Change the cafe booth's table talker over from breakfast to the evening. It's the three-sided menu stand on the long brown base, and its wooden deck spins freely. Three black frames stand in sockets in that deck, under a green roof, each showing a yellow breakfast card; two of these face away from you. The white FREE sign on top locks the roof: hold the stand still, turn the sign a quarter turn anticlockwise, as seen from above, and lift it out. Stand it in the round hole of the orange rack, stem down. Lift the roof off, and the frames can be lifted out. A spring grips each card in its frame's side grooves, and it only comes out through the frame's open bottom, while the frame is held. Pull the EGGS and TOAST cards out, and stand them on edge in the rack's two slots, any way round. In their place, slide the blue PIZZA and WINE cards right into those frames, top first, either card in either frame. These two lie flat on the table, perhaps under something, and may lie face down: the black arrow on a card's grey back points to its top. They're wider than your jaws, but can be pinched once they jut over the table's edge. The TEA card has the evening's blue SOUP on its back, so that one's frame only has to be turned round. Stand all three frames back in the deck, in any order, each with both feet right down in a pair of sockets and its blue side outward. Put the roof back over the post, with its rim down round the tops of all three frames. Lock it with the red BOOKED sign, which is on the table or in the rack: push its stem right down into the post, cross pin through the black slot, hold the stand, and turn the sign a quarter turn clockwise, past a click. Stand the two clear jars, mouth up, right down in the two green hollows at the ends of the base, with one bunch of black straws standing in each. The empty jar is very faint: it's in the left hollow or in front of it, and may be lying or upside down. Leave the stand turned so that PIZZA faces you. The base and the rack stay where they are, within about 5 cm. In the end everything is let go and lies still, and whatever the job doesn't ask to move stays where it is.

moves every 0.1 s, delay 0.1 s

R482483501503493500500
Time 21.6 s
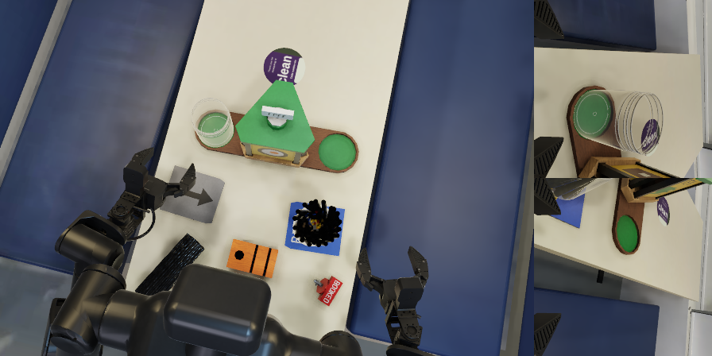C580 R575792259497559580600502503108e540737128 L442795318531559575592500462108e391778199

R465466501506486500500
R462471499506485500500e509464489
R466483499505486501500e517464491
R470493497503488501500
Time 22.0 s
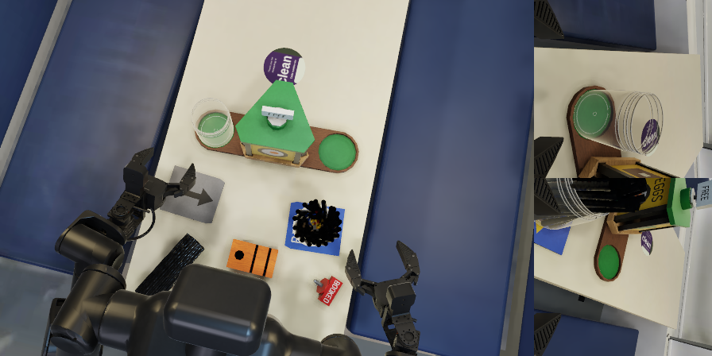C580 R561780260480551583597500523108e542730126 L442795318531559575592500462108e391778199

R469500498503488502500
R466504499504487502500e524486501
R470505500504488502500e529486503
R475512497502490502500
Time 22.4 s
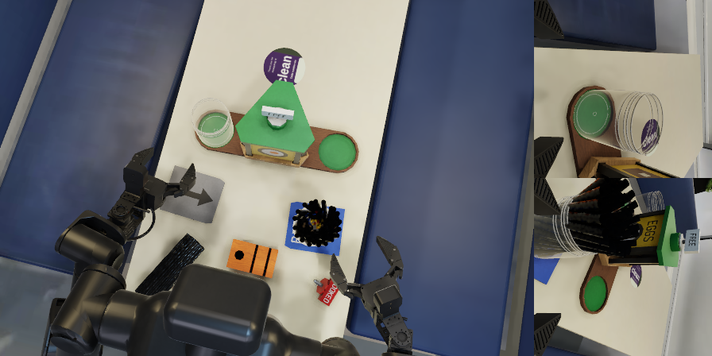C580 R549780260465546582592500539108e548725126 L442795318531559575592500462108e391778199

R482513498502493502500
R485511500502494502500
R488508501502495501500e516502505
R490507501501496501500e515500504
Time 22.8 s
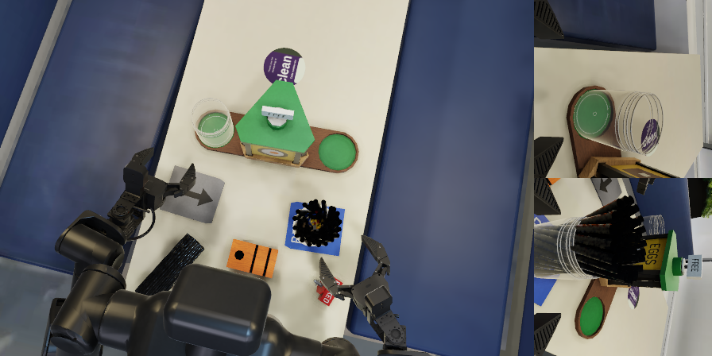C580 R542784260457542580588500547108e554726127 L442795318531559575592500462108e391778199

R491507499500497501500
R494505499501498500500
R494504500501498500500
R495504500501498501500
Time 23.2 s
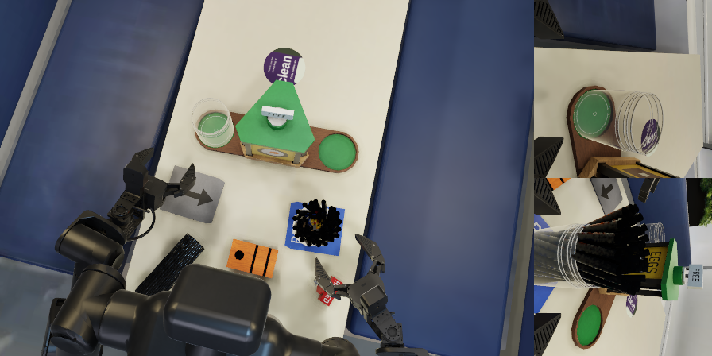C580 R540786260454542579586500550108e557726128 L442795318531559575592500462108e391778199

R494503500501497501500
R495504500
R497502501
hold
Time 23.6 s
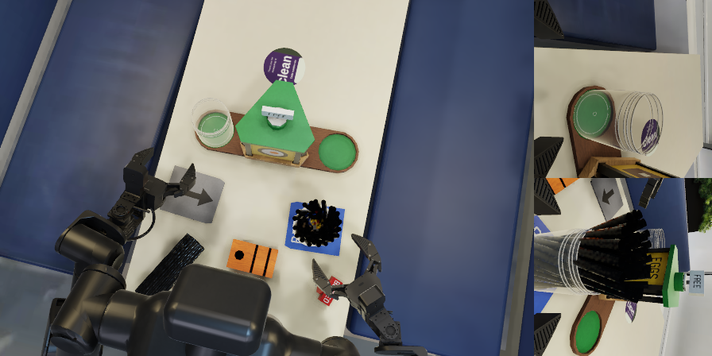C580 R538787260452541578585500553108e558728129 L442795318531559575592500462108e391778199

hold
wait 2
R495505508
R489509515
R485509519
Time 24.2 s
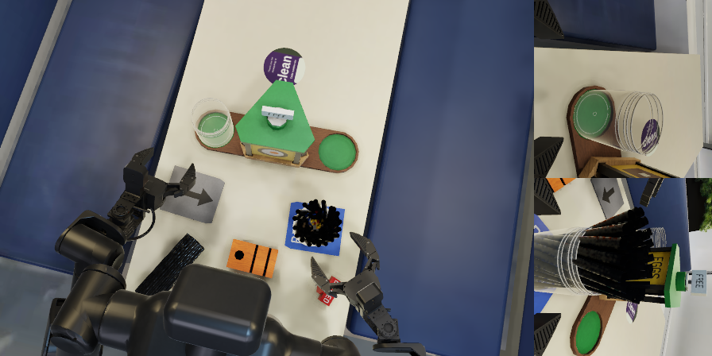C580 R536790263452541578585500552108e559731130 L442795318531559575592500462108e391778199

R485509519
R491504512
R492503510
R492506511
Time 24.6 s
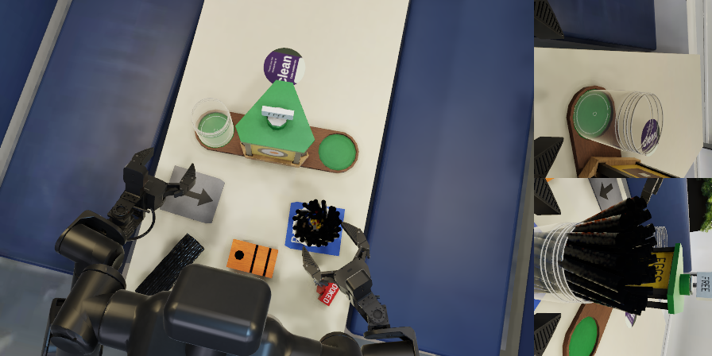C580 R532792268452541578585500552108e563737134 L442795318531559575592500462108e391778199

R491506512
R494503507
R495502506
R496503506
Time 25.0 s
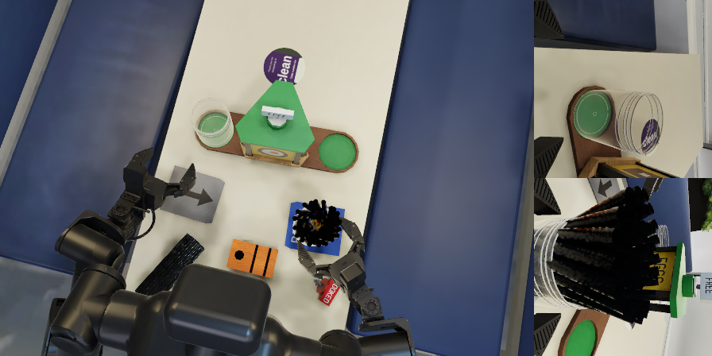C580 R530794272452541578585500552108e565742137 L442795318531559575592500462108e391778199

R496502506
R496502505
R497502505
R497503505
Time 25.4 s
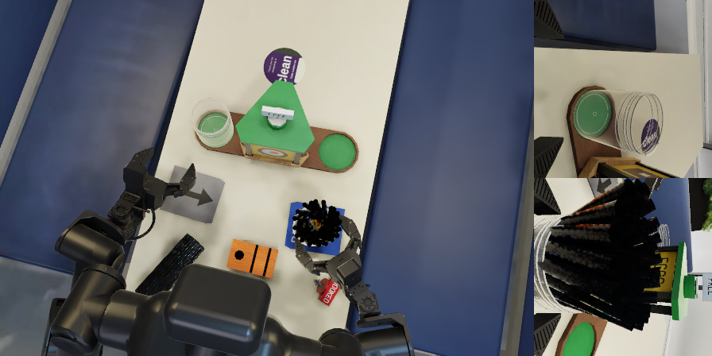C580 R528795274452541578585500552108e565744138 L442795318531559575592500462108e391778199

R497503505
R497502503
R499500501500499499460
R500500500500499499460
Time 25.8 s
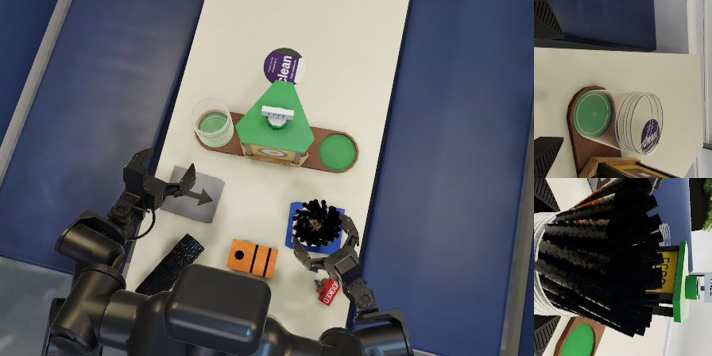C580 R527796275452541578585500553106e566746140 L442795318531559575592500462108e391778199

R500499500501500500460
R500499500501500500460
R499499500500500500460
R499499500500500500460
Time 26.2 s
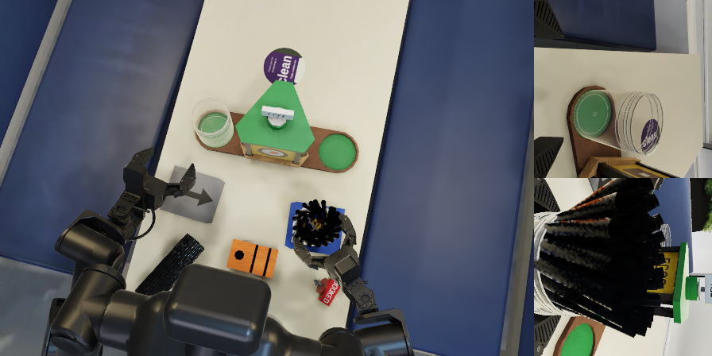C580 R527796275452541578585499553100e566746140 L442795318531559575592500462108e391778199

hold
hold
hold
hold
R501491502 L513493497499505501477
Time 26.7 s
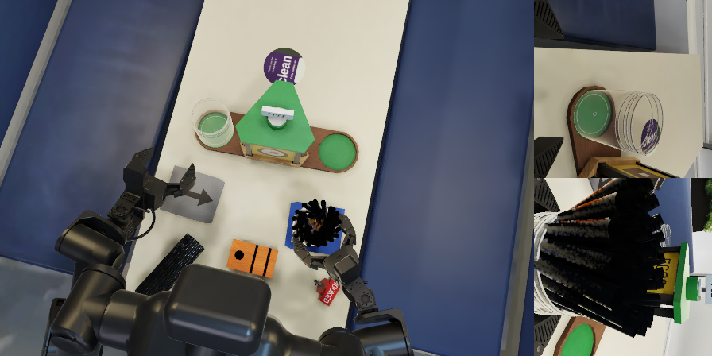C580 R527796275452541578585499553100e566746140 L442795318531559575592500462108e391779202

R502483504 L526486494497510502477
R502479506 L533478495498512502480
R501486504 L522482499500507501490e503509535
R505493514500498500490 L523483499500507501500e486499539
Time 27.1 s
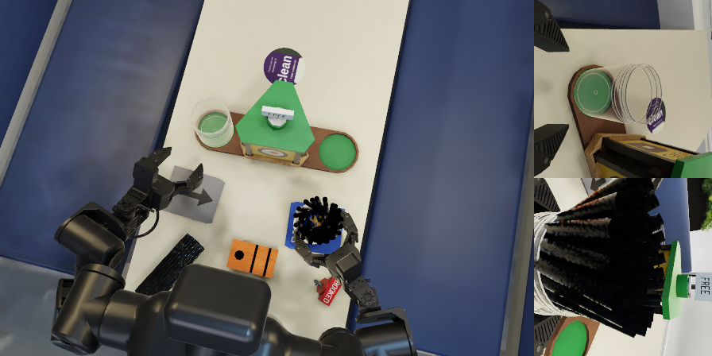C580 R528790276452541578585500553100e568747142 L454789314539563567586500449084e392783215

R509497525500497500490 L522485498498509503500
R512495533502497499490 L528481498498512503500e470485569
R508495522 L521484499498509503500e471483554
R508496523501497500490 L523484498498510503500e470475556
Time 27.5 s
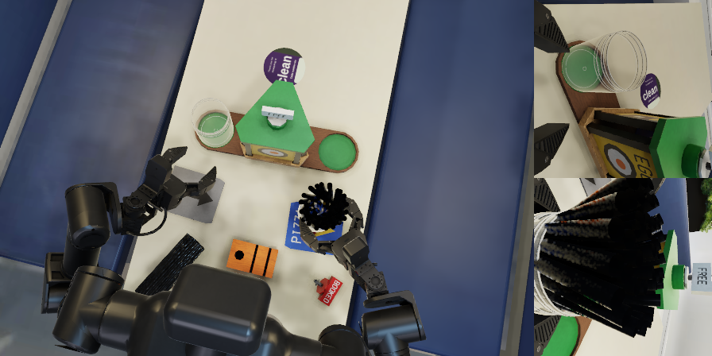C580 R531790285450541576583500555100e573752149 L462785312544565561581501441084e386780230

R509498529500496500490 L527486497497512503500
R512497534501497499490 L529487495497512503500
R511496534501497500490 L525489498498512504500e483465549
R512497535500496500490 L523491497497513504500e486463545
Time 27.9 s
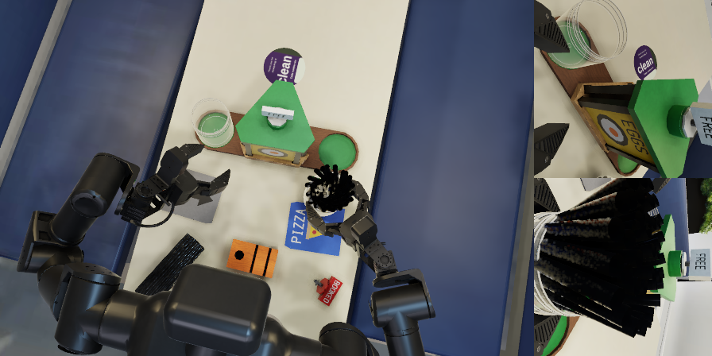C580 R535790296446541574581500559100e579757160 L472779310551569551570501429084e378770251

R512496534501497499490 L518493497498512504500
R511495535501497499490 L514496499498512503500
R510497535500496500490 L512498499498514504500e501477527
R512496534501497500490 L510498501498512504500e499475525
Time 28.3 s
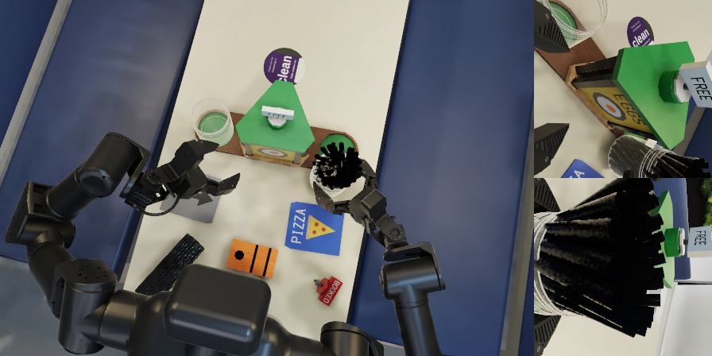C580 R539789309443541571578500562100e584761175 L480777308556574538555501417084e376760266

R512496534501497500490 L504502503499512505500
R512497535501497500490 L502506501498515505500
R510497528501498499490 L502503502498511503500e506493512
R506503519 L499504502499511503500e494482509
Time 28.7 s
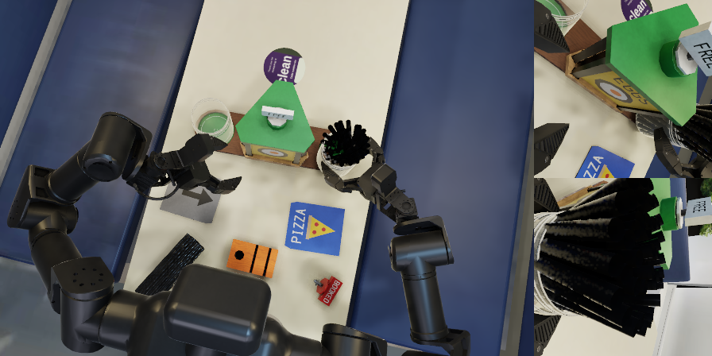C580 R544789323440541569575499566100e587763189 L482778308557578523537501407084e379753274

R504510514500498500490 L495511499499516506500
R503508509 L493513491499519507500
R501501504 L491515487499520507500e477461504
R500497501 L487519481499521507500e475459500
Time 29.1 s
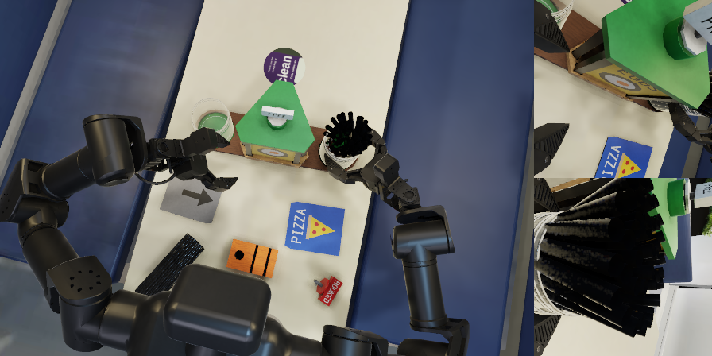C580 R546792326439542568574499567100e587764194 L480782307556582511518501402084e376747276

R499498501 L484522477499519508500
R500498500 L484522472499517507500
R500498500 L485520472500515505500
L486517476500512504500
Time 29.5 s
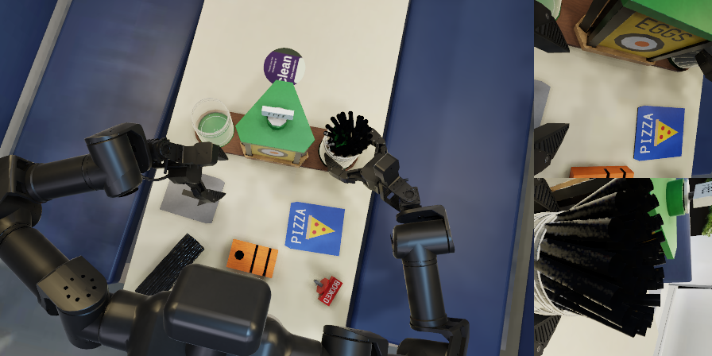C580 R546792326439541568574499567100e587764194 L474790299549587497491501400084e368736275

L493510485500507503500
L495507489500505502500
L494507488500506502500
L493508487500506502500
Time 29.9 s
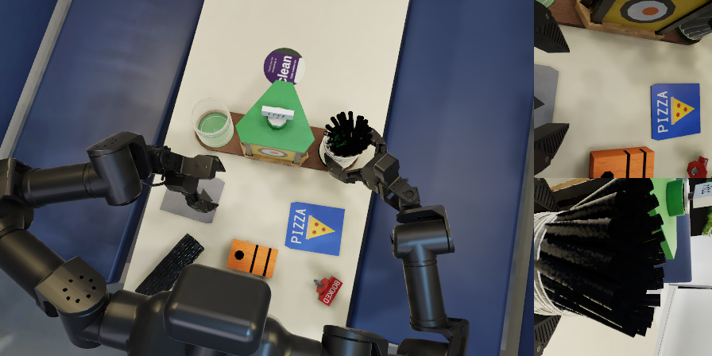C580 R546792326439541568574499567100e587764194 L470795292545589491479501402084e366734273

L495507490500505502500
L495505492500504502500
L496504493500503501500
L497503494500503501500
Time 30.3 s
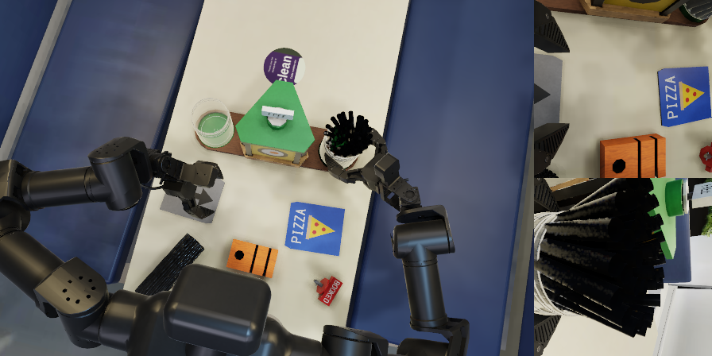C580 R546792326439541568574499567100e587764194 L469797289542590489474501403084e365733273

L497504494
L498503494500502501500
L497503495500503501500
L498503496
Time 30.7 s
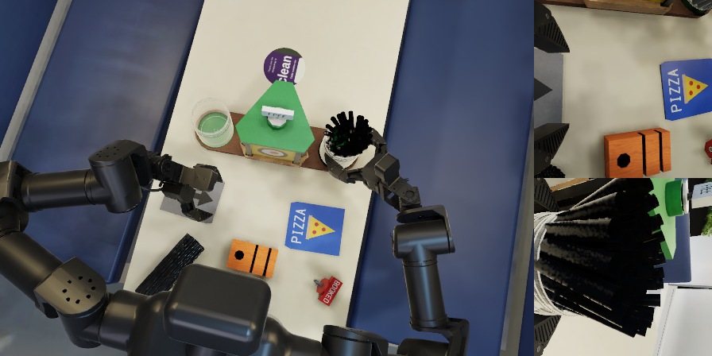C580 R546792326439541568574499567100e587764194 L468798287541591488470500404084e364733272

L499501498
hold
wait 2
R500503501
R500505501
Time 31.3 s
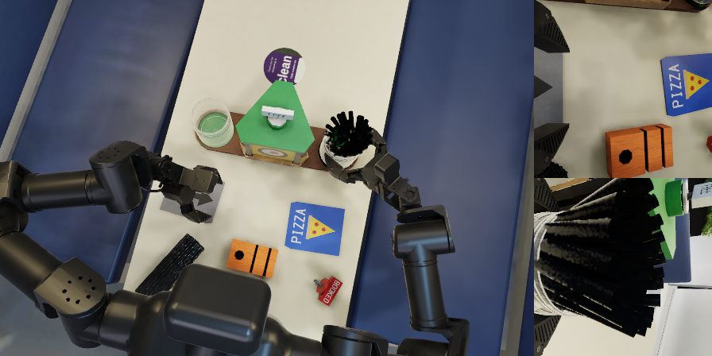C580 R546792326439541568574499567100e587764194 L467798287540591487470500405084e364733272

R500505501
R500504501
R500505501
R500506500
